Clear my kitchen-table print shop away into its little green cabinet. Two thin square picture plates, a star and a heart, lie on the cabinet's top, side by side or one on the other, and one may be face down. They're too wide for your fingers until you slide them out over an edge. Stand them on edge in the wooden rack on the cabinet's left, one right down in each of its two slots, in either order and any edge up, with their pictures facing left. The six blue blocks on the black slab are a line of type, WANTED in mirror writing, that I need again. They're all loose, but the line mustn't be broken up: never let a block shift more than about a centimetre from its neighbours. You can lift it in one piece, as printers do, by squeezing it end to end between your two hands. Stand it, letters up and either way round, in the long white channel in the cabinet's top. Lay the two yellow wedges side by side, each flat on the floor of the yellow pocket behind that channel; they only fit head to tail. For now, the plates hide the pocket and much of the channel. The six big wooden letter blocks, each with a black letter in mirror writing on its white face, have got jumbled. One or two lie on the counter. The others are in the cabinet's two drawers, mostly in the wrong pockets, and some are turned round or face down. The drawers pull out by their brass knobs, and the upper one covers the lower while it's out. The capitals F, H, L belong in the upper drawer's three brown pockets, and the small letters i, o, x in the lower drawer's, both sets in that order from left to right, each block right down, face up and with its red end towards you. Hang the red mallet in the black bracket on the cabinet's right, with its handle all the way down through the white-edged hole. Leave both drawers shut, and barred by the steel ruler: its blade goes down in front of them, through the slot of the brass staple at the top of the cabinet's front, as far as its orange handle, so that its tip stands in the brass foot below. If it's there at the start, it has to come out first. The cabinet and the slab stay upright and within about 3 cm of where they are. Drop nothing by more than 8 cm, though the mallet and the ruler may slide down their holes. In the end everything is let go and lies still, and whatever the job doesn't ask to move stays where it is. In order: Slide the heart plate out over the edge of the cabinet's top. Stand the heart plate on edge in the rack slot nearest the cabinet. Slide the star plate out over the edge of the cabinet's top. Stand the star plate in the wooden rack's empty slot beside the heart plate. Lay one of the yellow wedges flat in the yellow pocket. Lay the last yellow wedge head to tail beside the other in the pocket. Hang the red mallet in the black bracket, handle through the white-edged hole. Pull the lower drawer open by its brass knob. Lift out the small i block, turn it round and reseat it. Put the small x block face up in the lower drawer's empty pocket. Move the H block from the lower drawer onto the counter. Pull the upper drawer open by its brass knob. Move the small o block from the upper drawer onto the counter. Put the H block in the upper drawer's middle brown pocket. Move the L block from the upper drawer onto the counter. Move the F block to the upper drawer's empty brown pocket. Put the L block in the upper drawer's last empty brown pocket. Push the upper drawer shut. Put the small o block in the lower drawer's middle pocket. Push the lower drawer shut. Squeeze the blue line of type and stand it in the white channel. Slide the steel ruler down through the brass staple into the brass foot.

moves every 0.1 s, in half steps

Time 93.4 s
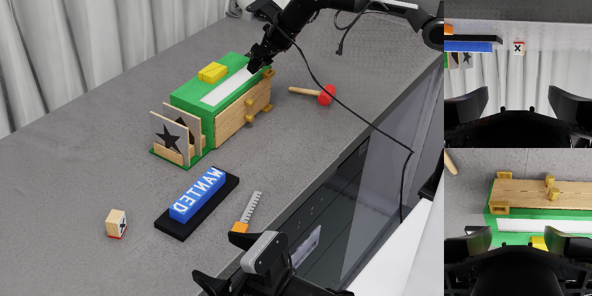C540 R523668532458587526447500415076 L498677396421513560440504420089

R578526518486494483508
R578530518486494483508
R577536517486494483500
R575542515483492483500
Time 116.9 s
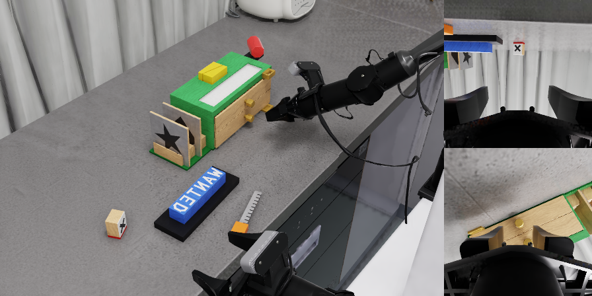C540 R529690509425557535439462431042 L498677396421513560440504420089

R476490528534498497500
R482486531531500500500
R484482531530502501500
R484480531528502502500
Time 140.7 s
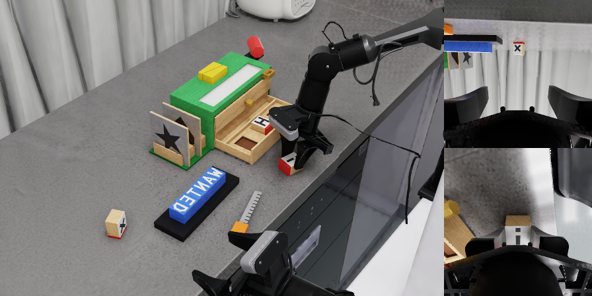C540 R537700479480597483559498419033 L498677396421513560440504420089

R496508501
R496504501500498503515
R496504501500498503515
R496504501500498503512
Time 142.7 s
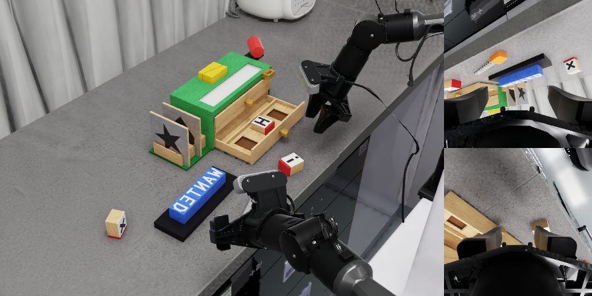C540 R550685496462592496520504402047 L509678417461559571408484463089

R540478573504548517500 L537496563468538493480
R542480575504548517500 L538496564469538492480
R540482576504550517500 L540496566469540492478
R540484579506550516500 L542494566471542493486
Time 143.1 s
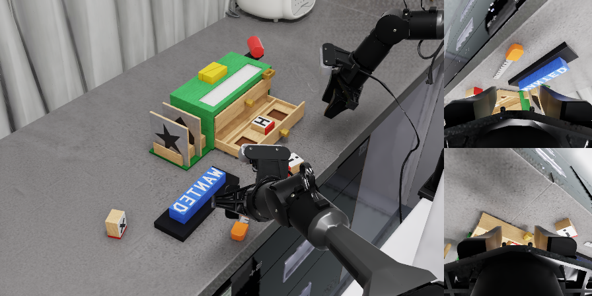C540 R559682507455589508492505400047 L514678428478572565403481487060

R540484579506550516500 L548492567472544492493
R541484580506548516500 L551494567474544491500
R543482579505548519500 L554492567477546491500
R544480578505548519500 L555490566478548490500
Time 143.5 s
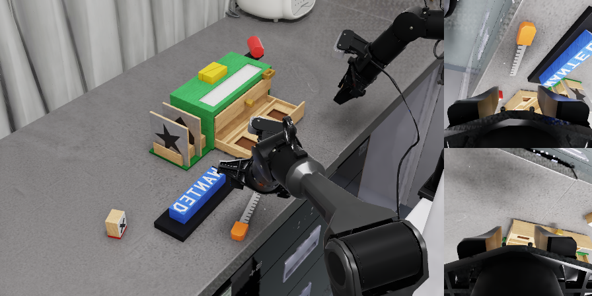C540 R568680518452585522465504406047 L519678440494582558402483514057

R545476575505548519500 L558490566481548490500
R546476574505550519500 L561488564484548487500
R546474574505550519500 L564486561487550487500
R547472575505550519500 L566484560488550486500
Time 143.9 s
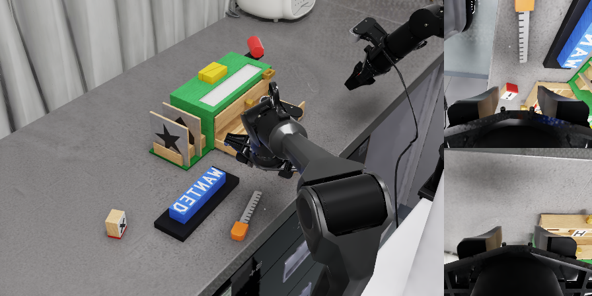C540 R577677528453581535440500420047 L524679453510586550409488540057

R529478556506532513500 L567482558491552484500
R510486536506516508500 L570482556493552482500
R496492524505506503500 L558478529496538485500
R493492519507504502500 L558474522498536486500
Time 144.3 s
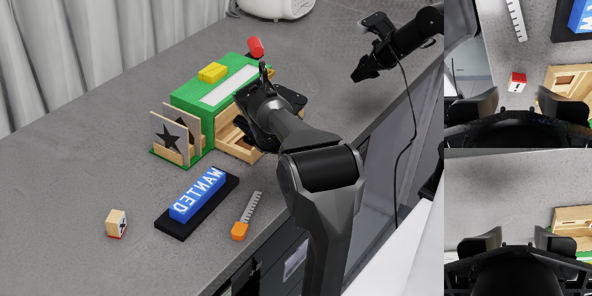C540 R581675531454580540433498426047 L529681464523587542420492560057

R491492518507502502500 L556470521500534484500
R490492519505502503500 L558468522500536484500
R492494515 L553468507500526484500
R493496511 L552466500500524484500
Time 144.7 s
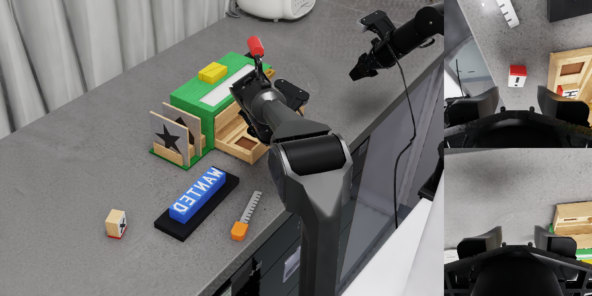C540 R580675533454578541432498427047 L532682470530587539429494570057

R496496508 L551462499500522484500
R497496505 L551460499501522483500
R498496504 L549458496501520483500
L549456493501520483500
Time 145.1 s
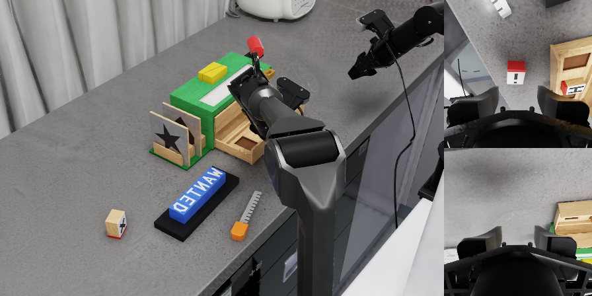C540 R580675533454578542432498427047 L533683474535586537434494575057

L548454491501520486500
L549454490501520486500
L548454489501518486500
L546452483500516484500
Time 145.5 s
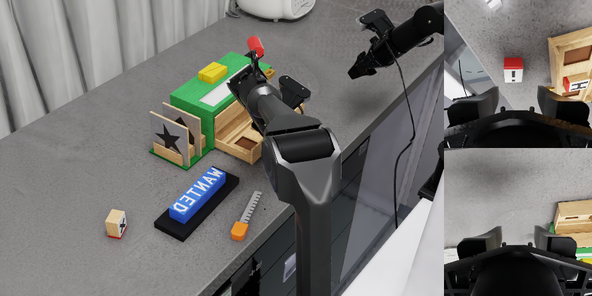C540 R580674533453578542432498427047 L535684476537586535439494579057

L542450478500512484500
L542448475501510486500
L539448475501508486500
L539448475501508486500
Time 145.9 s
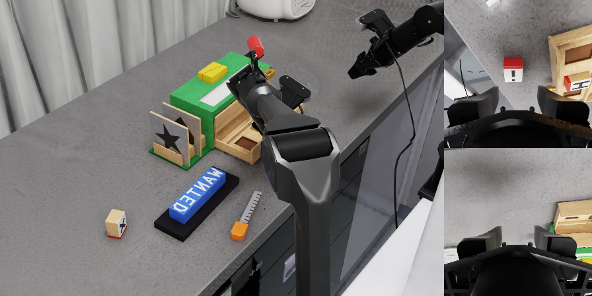C540 R580674533453578542432498427047 L535684476538585535439495579057

L539448475501508486500
L535454476501508489500
L525466479499508493500
L515482487499506496500
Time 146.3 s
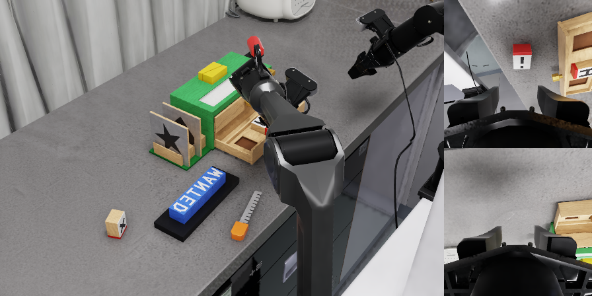C540 R580674534453578542432498427047 L539678474544583534442497581057

L506494492
hold
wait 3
L498524504496498501500
L495544509494498502500
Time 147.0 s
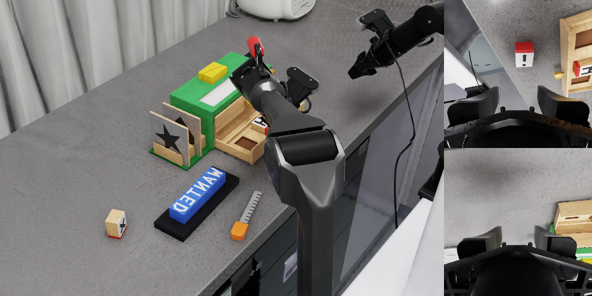C540 R580674534453578542432498427047 L540678474544583534442498582057

L493562514493498504500
L489574515492498506500
L491560511494498505500
L492552509495498507500
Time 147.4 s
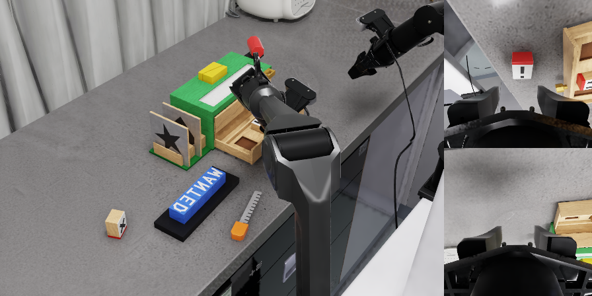C540 R580674534453578542432498427047 L539686476543584532442499581057

L494548508495498507500
L494548508495498507500
L494542505495500504500
L494536502
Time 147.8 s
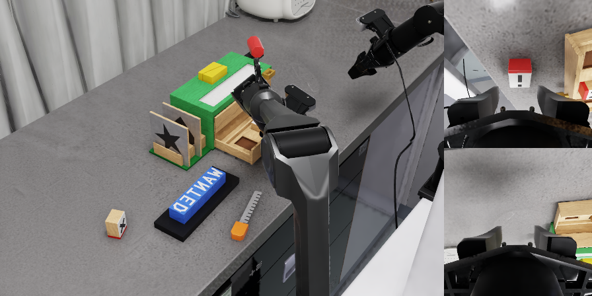C540 R580674534453578542432498427047 L539691477542585531441500581057

L497532503
L497530503
L500532503
L501530502
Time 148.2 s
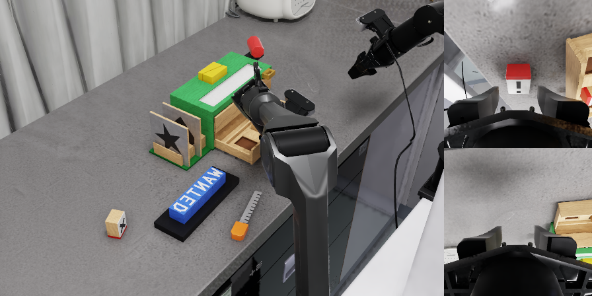C540 R580674534453578542432498427047 L539694477542586531442499581057

L503528503
L501522502
L500518500
L499514498
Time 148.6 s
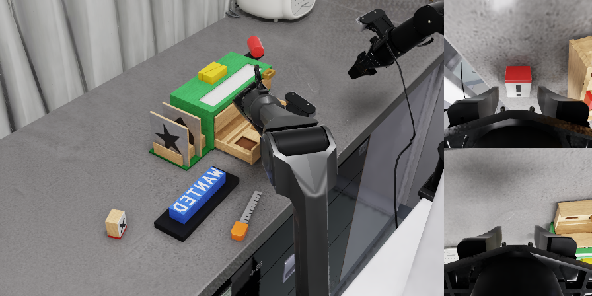C540 R580674534453578542432498427047 L540696478542586531442499581057

L497512497
L497512497
L497512497
L497510500
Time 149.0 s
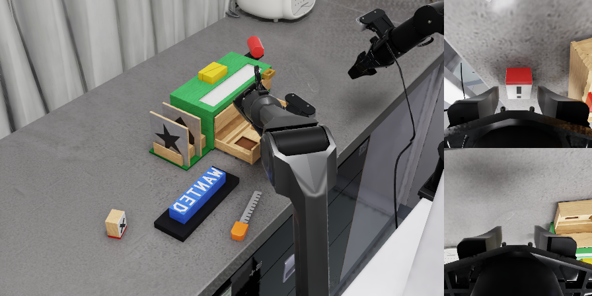C540 R580674534453578542432498427047 L540697478541586530442500581057

L497508500
L497504500
hold
hold
hold
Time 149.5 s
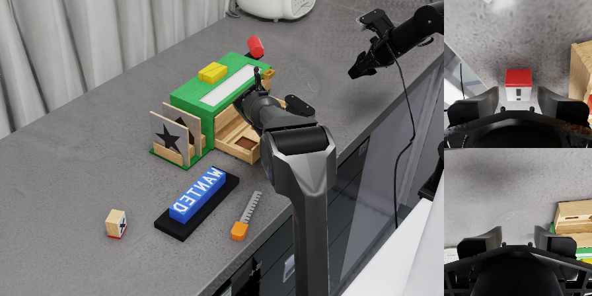C540 R580674534453578542432498427047 L540697478541586530441500581057

L499500498498498501460
L499500498498500501460
L500500500500498500460
L500500500500498500467
